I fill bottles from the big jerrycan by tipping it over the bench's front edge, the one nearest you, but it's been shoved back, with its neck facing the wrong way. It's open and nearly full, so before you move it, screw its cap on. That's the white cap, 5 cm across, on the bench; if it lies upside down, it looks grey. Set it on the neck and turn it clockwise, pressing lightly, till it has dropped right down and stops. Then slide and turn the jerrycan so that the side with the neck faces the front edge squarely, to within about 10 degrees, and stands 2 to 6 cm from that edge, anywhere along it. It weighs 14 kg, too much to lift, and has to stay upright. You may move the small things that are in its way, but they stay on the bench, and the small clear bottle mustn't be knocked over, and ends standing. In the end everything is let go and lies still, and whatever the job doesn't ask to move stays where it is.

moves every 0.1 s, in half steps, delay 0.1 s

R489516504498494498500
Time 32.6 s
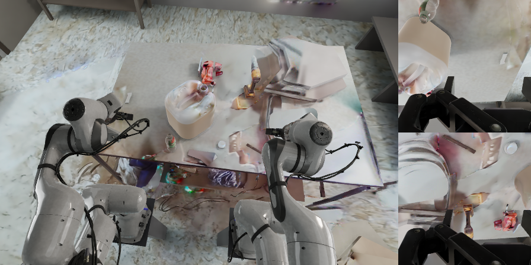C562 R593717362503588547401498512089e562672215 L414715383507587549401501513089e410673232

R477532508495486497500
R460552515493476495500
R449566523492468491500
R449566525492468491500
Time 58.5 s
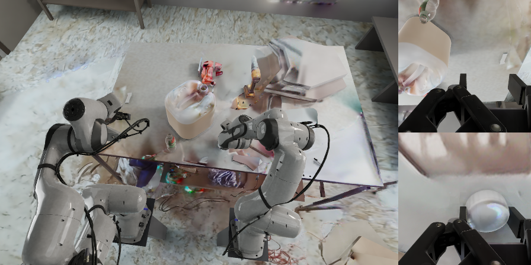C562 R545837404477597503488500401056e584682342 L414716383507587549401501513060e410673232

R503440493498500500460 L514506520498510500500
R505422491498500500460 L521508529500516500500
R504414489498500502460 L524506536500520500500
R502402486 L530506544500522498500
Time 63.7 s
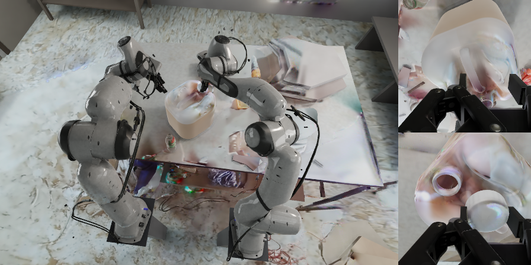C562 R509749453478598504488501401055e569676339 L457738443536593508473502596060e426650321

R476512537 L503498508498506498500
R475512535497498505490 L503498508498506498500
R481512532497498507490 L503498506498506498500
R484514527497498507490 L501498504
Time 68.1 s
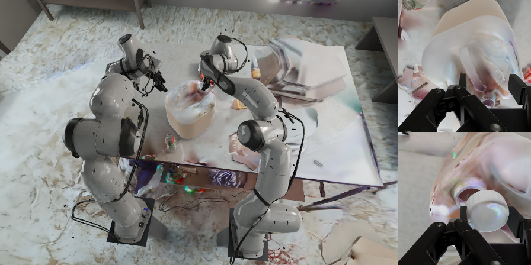C562 R512759464476597501488498401055e565690348 L457739445537593506477503597060e428652324

R495536529
R492534526
R492528526
R493532521
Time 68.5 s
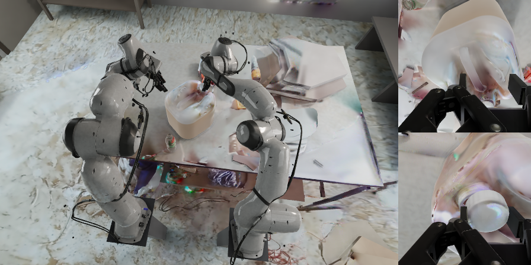C562 R513762465475597501488498401055e565693350 L457739445537593506477503597060e428652324

R493538519
R495542519
R494548515
R494550513
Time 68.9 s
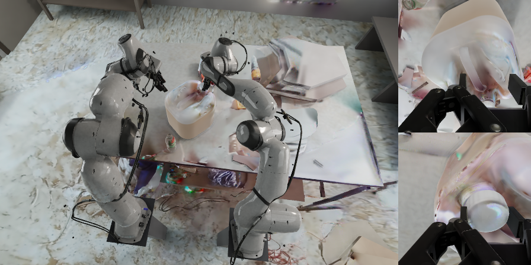C562 R513763467475597503487499401055e565693350 L457738445537593506477503597060e428652324

R495550509
R495548507
R496546503
R498542500497498494490
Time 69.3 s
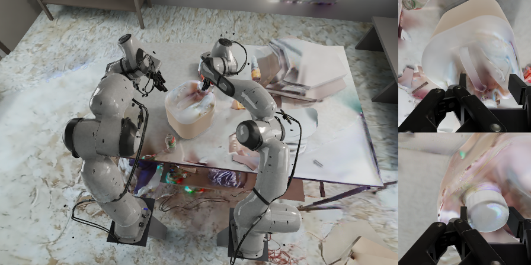C562 R512764468474597504487501401055e565694350 L457738445537593506477503597060e428652324

R498532500497498494490
R498522500
R498516500
R498512500
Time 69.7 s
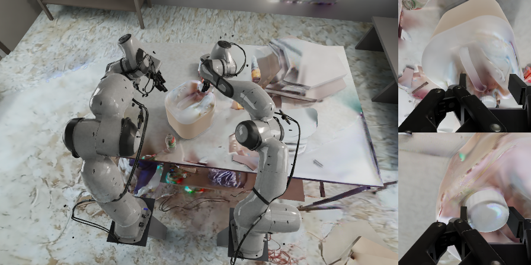C562 R512768468475597504487500401055e565696351 L457738445537593506477503597060e428652324

R498512500
R498512500
R498512500
R498512500
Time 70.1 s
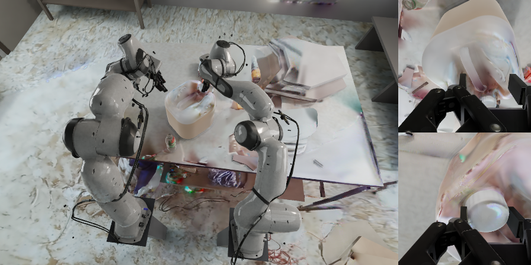C562 R512768468476597503488500401055e564696351 L457739445537593506476504597060e428652324

R498512500
R498512500
R498512500500516500490
R498512500500532500490
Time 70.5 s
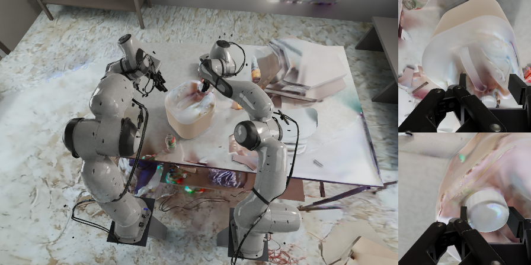C562 R512768468477597503487500401055e564696351 L457738445537593506476504597060e428652324

R498512500500548500490
R498510500502556500490
R500506502504560499490
R500504502504562501490
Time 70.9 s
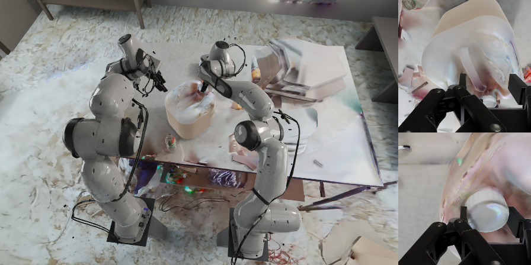C562 R512768468479598506466498406055e564694350 L457739445537593506476503597060e428652324

R500504502504562501490
R500502502505562503490
R502500502507564503490
R502500502507564503490
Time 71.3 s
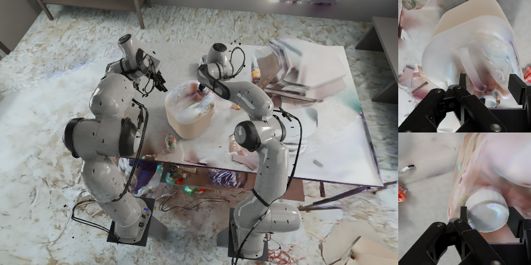C562 R512768468482598511444499417055e563690348 L457739445537593506476503597060e428652324

R502498502507564503490
R502500502507564503490
R502500502507564505490
R503502504507562505490
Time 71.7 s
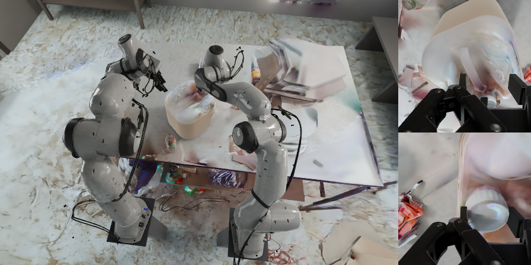C562 R512768468488598517420501440055e560686346 L457739445537593506476503597060e428652324

R503506504507562505490
R503502504507562505490
R502498502507564505490
R504496501507564505490
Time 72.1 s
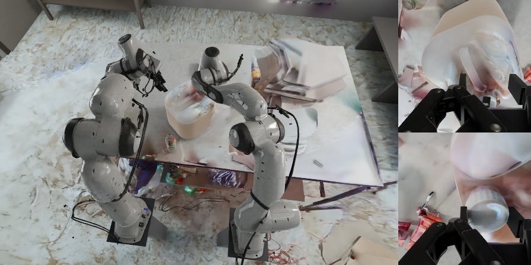C562 R512768468493598520408501461055e558684344 L457739445537593506476503597060e428652324

R504494501507562505490
R504498501507562505490
R504498501507562503490
R504496501505562503490
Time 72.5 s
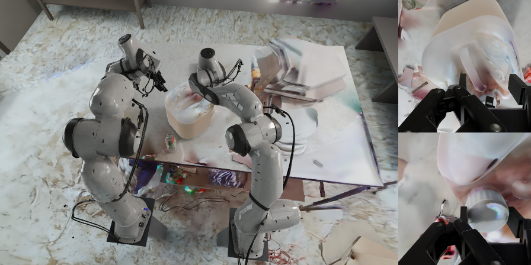C562 R512768468499598522401502489055e554684343 L457739445537593506476503597060e428652324

R504496501505564503490
R506500501505564503490
R506496501502564502490
R506498501502564502490
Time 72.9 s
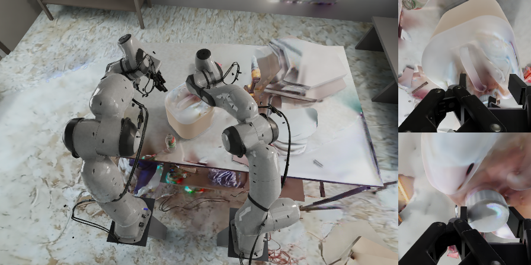C562 R513768468506597523402501521055e550684342 L457739445537593506476503597060e428652324

R506498501500564502490
R500500500500500500490
R500500500500500500490
hold
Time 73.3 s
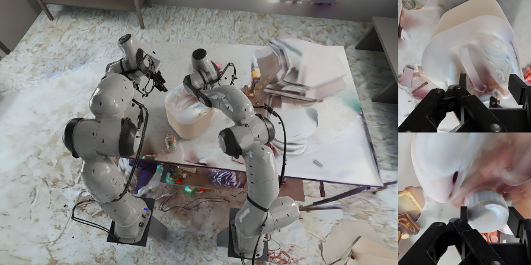C562 R512768468510597522406502533055e548685342 L457739445537593506476503597060e428652324

hold
hold
R500500500500498502515
R500500500500498502515
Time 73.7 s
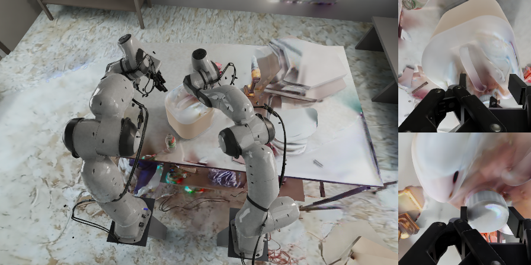C562 R513768468510597522406502533055e548685342 L457739445537593506476503597060e428652324

R500500500500498502515
R502500502500498502508
R504500501
R504500501
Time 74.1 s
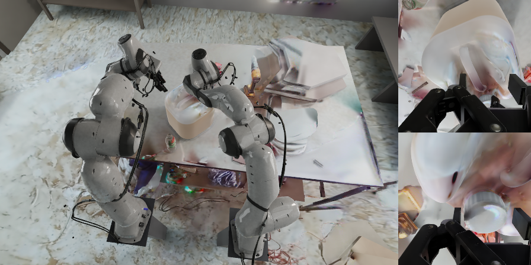C562 R512768468509597522405502531070e548685342 L457739445537593506476503597060e428652324

hold
hold
hold
hold
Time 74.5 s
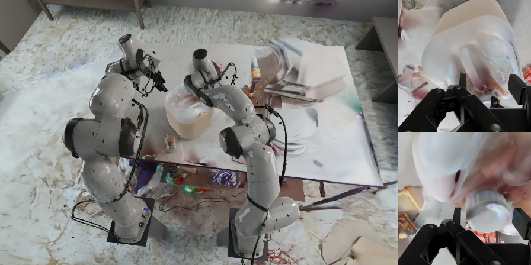C562 R513768468509597522405501531070e548685343 L457739445537593506476503597060e428652324

hold
R502486500496502503500 L506508499
R504476501491502506500 L514516500
R504476501487458496500 L524528500498500498500
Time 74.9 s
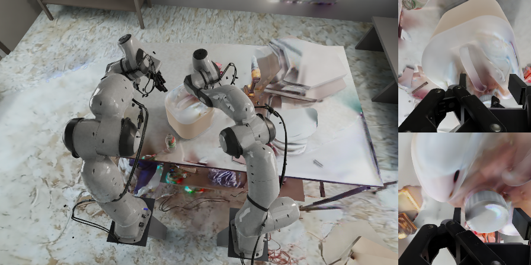C562 R513768468508597522405501531070e549685343 L457739445537593506476503597060e428652324

R502480500486414486500 L533538501
R498488500484380478500 L539546504
R500496500485366474500 L546554506497498496500
R500498500487360470500 L550558508497498494500
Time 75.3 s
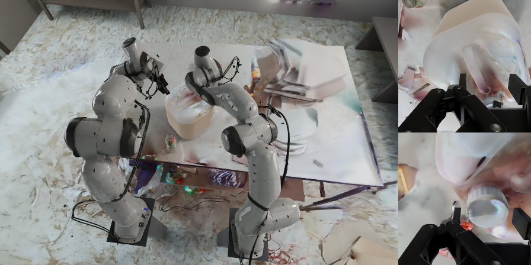C562 R513766468506598521402510481070e551685343 L462744443537593505477504597060e430652325

R500500502487356470500 L552560509497498494500
R502502502487356470500 L553560511497500494500
R502504502485356470500 L553560511497500494500
R505504503487356470500 L549560512
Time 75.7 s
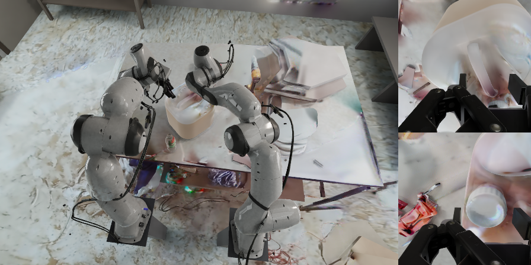C562 R512765468506598521436520425070e553685344 L468751443538592503477507597060e432654327

R505504503487354470500 L547560512
R503504506487354470500 L541556513499502494500
R503506504487356470500 L537554512
R503506504487356470500 L531550513
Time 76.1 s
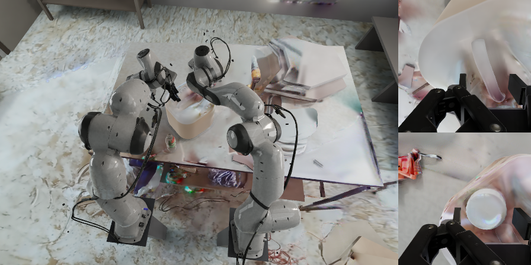C562 R512765468506598521519519404070e556685345 L475759442539592501477509597060e436656330

R503506504485356470500 L527548516
R505506503485356470500 L523546514
R505506505485356472500 L521544515
R503506508489400482500 L514534514
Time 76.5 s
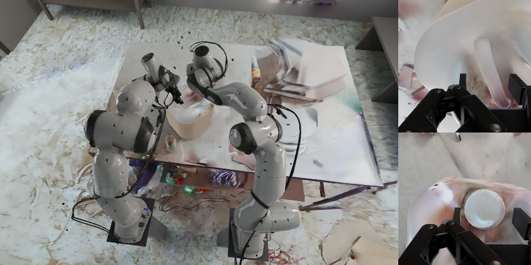C562 R512765467507598520582506443070e558686345 L479765442539592501477509597060e439658332

R503510508492444489500 L513532514
R503514508493476495500 L513530514
R501516506496490499500 L513528514
R501514506496496501500 L511524514
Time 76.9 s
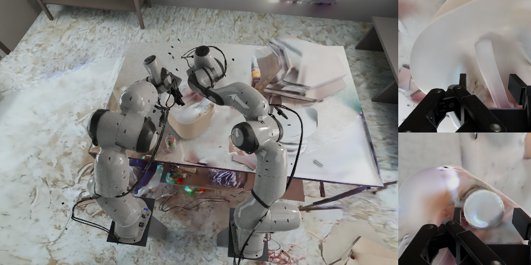C562 R513765468507598520593501464070e559686346 L480768442539592501477509597060e440659333

R501514506 L511524514
R501514508 L511526514
R501514508 L511528514
R501514508 L511528514
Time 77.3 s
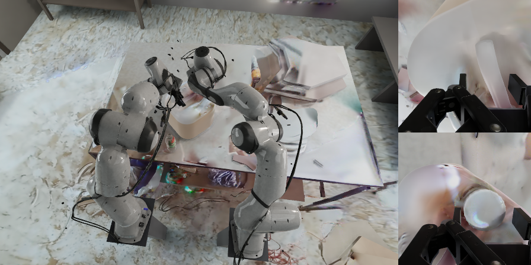C562 R513766467507598520594501466070e559687346 L481770442539592501477509597060e441660334

R501512508 L509522515
R501510508 L505516515
R501508508 L503512516
R501508508 L503510516
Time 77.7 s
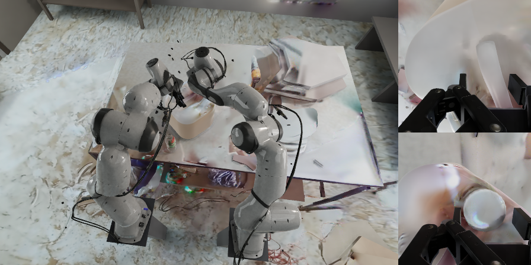C562 R513767467507598520594500466070e559687346 L482772442539592501477509597060e442661335

R501506508 L503510516
R499504508 L502510514
R499502506 L502508512
L504504510
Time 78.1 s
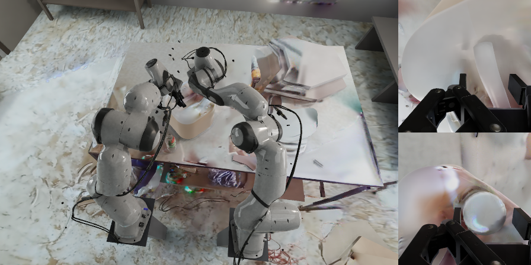C562 R513768468506598520594501465070e559688347 L482773444541591502477508597060e442661336

L503500506
R497498496 L502498502
R499498494 L502496498
R499498494 L499496496
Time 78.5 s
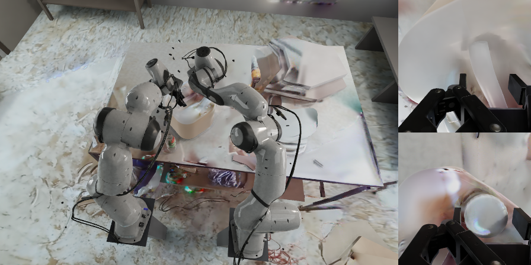C562 R513768469506598519594502465070e559689347 L482773445541591502478508597060e442662337

R499498496 L499498496
L499498494
L499498494
L501498494
L501498494
L499498494
L499498494
L499498496
L499498496
L499498496
L499498496
L499498496
hold
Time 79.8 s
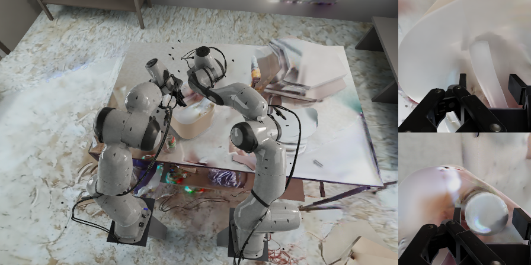C562 R513768468506598519594501465070e559689347 L482773445541591502478508597060e442662337

R502502500 L500498498500498500460
R500504500 L500498498500498500460
L500498498500498500460
L500500498500500500460
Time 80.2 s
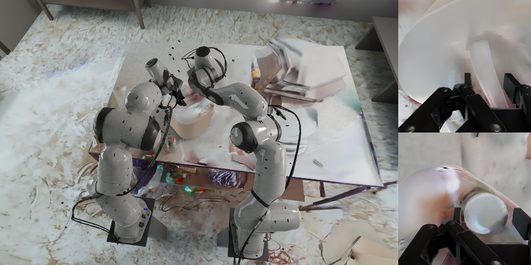C562 R513768468506598519594501465070e559689347 L482773445541591502478508597044e442662337

L499500496500500500461
L501500494500502500464
L501500494500502500464
L501500494500502500464
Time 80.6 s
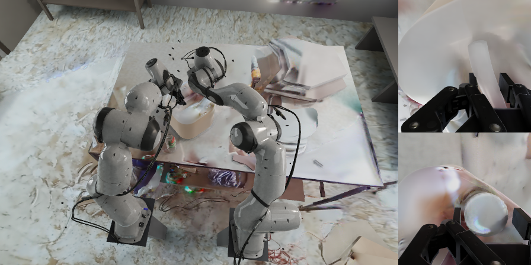C562 R513768468506598519594501465070e559689347 L482773445541591502477508597036e442662337

L501500494
L501500494
R500502502500500500460 L501500494
R500504502500500500460 L501500494
R500504502500500500460 L501500494
R500504502500500500460 L501500494
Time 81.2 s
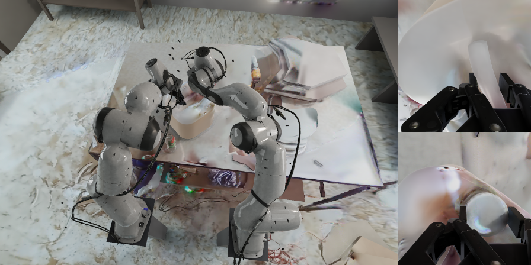C562 R513768469506598519594501465055e559689347 L482773445541591502477508597036e442662337

R502506502500500500460 L501500494
R502506502500500500460 L501500494
R502506502500500500460 L501500494
R502506502 L501500494
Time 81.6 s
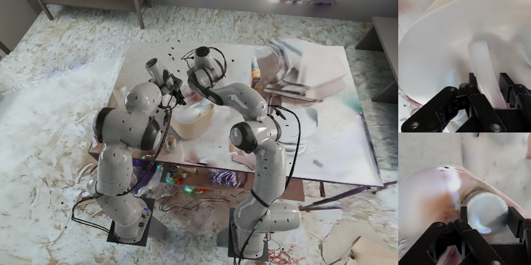C562 R513768469506598519594501465055e558689347 L482773445541591502477508597036e442662337

R502506502 L501500494
R502506502 L501500494
R502506502 L501500494
R502510502500508500490 L501500494
R502508502500514500490 L501500494
R502508502500522500490 L501500494
R502508502498526498490 L501500494
R500500500500500500490 L501500494
R500500500500500500490 L501500494
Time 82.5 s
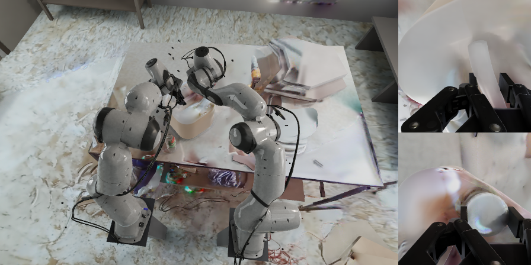C562 R513768469507598519593501463055e558689347 L482773445541591502477508597036e442662337

L501500494
L501500494
R517504495497500496490 L519492493499502496490
R535508492497502492490 L537488492501504494490
R562510481492510489490 L560484496503512493490
R588514471486520488490 L584480502505520493490
R613516459482528487490 L605474509509528494490
R637518446477534484490 L624466514511536496490
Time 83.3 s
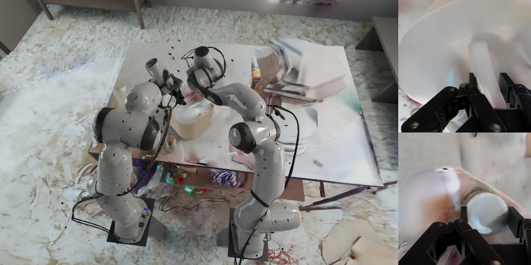C562 R513768469507598518592501462055e558690347 L482773445541591502477508597036e442662337

R635516447477532482490 L626470513511536494490
R636518443477534482490 L628474515511538494490
R500500500500500500490 L500500500500500500490
R500500500 L500500500
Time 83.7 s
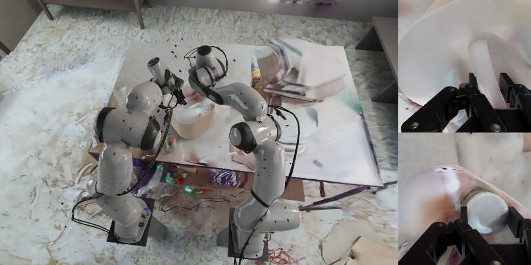C562 R515768468506599516590502457055e558689347 L483773446539592502480507598036e442663337

R496500503 L498498498
R496500503
R514502498501500492490 L514492498499500494490
R532504495500502486490 L532486497501502492490
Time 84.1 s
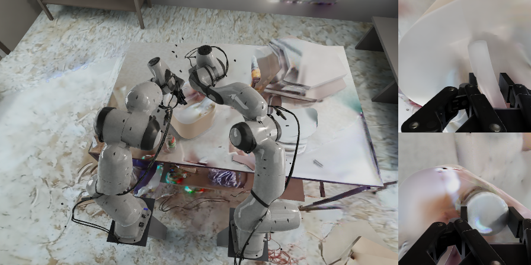C562 R515768468506599516590502457055e558689347 L483773446539592502481507598036e442663337

R556508482493510485490 L555482503503510491490
R580510470489518484490 L577478509507518493490
R604512456483526483490 L598474518509526492490
R628516442476534480490 L620468524513534494490
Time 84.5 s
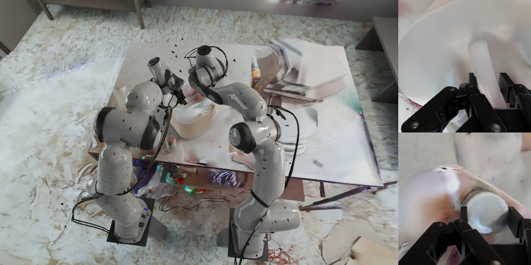C562 R515768468506599516590501457055e558689347 L483773446539592502481507598036e442663338

R635512435475540482490 L626468527513540496490
R627510438477534482490 L624470526513538496490e534530521
R633508433474534480490 L631474529514542498490
R632504429475534482490 L633472530516546497490e541540528
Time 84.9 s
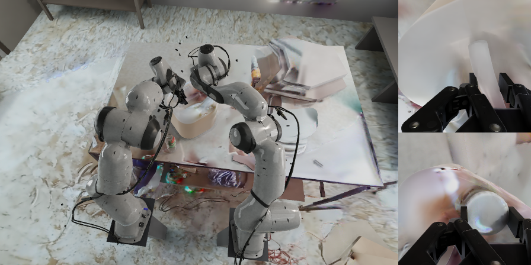C562 R517768466505599512586502449055e559689347 L485773446538592501483506598035e442663338

R630508431474532480490 L633474530516546497490
R630510427475532482490 L635478532513542496490
R624506428475530484490 L636484526514544498490e545544529
R631508425475534484490 L642490527514552500490
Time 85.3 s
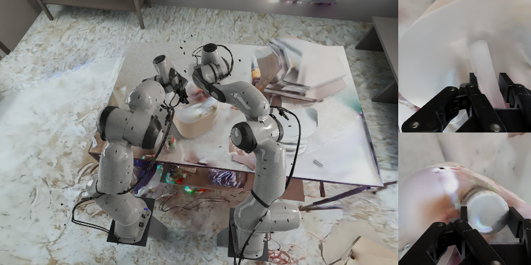C562 R521768465505600508581501442055e560689347 L487773448535594500491503600035e444665339

R624508428477528484490 L637492521511544496490
R617502425477528484490e534456476 L641496519511542496490e547548529
R624502416475534484490 L648496524514548498490
R618502419475528484490 L645500520513542496490e551550528
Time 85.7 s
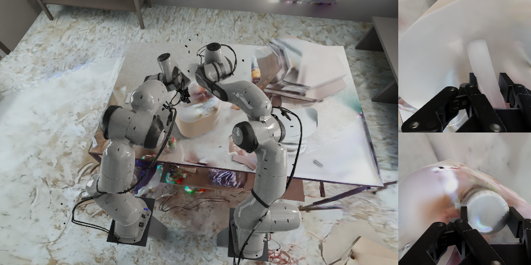C562 R525769463503600505576501435055e561688347 L489773449532595499499501600035e445667341

R615500422477524482490 L641498519511542496490e549550526
R614502420477526484490e534452474 L643494516511542494490e549548524
R614502420477524484490 L641494517511542494490
R614496416475526484490 L644492514511544496490
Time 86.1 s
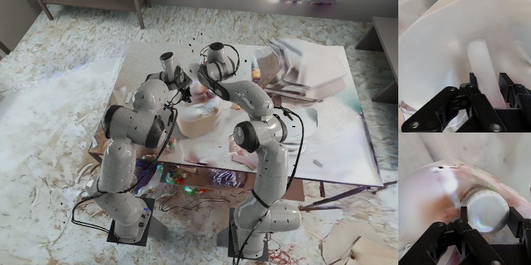C562 R527769462502600503572500431055e563687347 L491773450530595498505500600036e446668342

R611500412475528486490e535448470 L640488511511542496490
R609500413475526486490 L641490509511542496490e548544518
R616504405475530486490 L648496512513546496490
R614506404477530484490 L649498507511542492490
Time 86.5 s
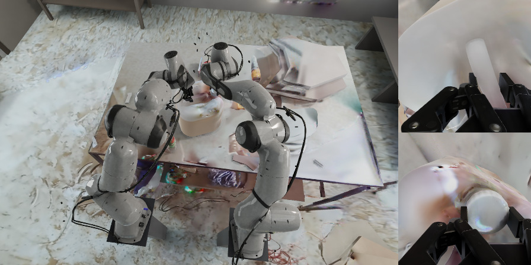C562 R530769461500600501567500426055e564686346 L494773451528596498512499599036e447669343

R608500409479526481490e532442464 L643492506511544492490e546544519
R606500409479524481490e532442464 L643492506511542492490
R606496407479526483490 L645494504510540488490
R606500405479528483490 L646490502510546488490e544546519
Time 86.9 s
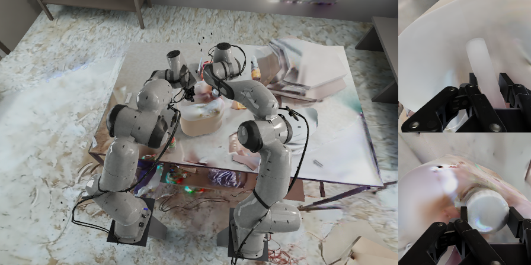C562 R533769459500600499562500421055e566684345 L496773452527596498517497598035e448671344

R604496407481524481490 L642486502510544488490e543544517
R600490408481524483490 L644486500508542488490e543542517
R607494401481530481490e528430449 L648486499510548486490
R605494401481530481490 L646486500510542486490
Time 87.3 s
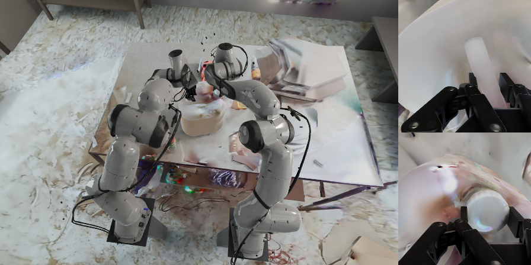C562 R535769458499600498557499418055e567683344 L498773453526596497525496597036e448672345

R602498398483530483490 L646480498510540486490e539540516
R597502402483524483490 L641484496508540487490e539540516
R601498400481528481490 L647488495510548486490
R599500402481524481490 L649490495510552486490e542548519
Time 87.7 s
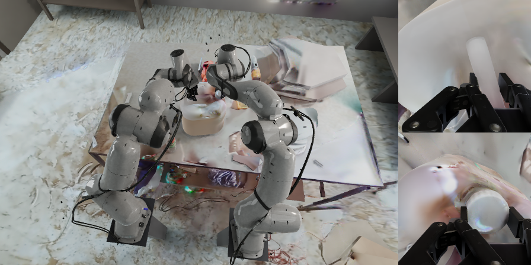C562 R537769456499600499552500414055e568680342 L500773453527596497525496597034e449673346

R597500404481522481490 L645490496510550486490e542546519
R590504410481518481490 L643492494510546486490e541546517
R595508405481522481490 L649496495510552486490
R588506410481518483490 L643496492508544487490e541546517
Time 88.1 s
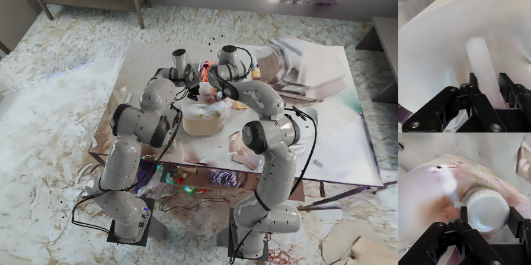C562 R539769454499600498546499411055e569678341 L502773453526596496532495595035e450674347

R592506405481522483490 L649500491508548485490e542552519
R586510408481518483490 L644502488508544485490e541548517
R586508408481516483490 L642506488508542485490
R586504406481518485490 L643510484506540485490
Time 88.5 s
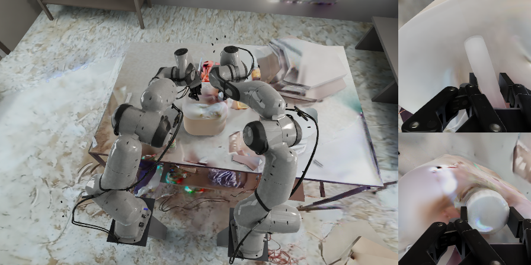C562 R541769453500600498541498409055e569676340 L505773454526596496539493592036e450675348

R581506401483522485490 L643510482506540485490
R579508403481520485490 L643512480506540485490e539550518
R579510403481518485490 L639506483506538485490
R579512403479516485490 L643510480506542485490e539550518
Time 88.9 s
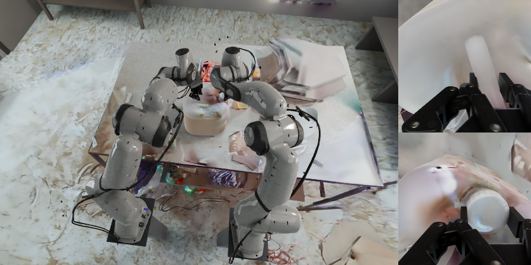C562 R542769452499600498538499408055e570675339 L505773454526596496539493592035e450676348

R577508406479514485490 L639506483506542485490
R578508398479520483490 L647506481505548483490e542552519
R578506400479518483490 L645504482506548485490e542552519
R578504396481522485490 L644504478505546483490
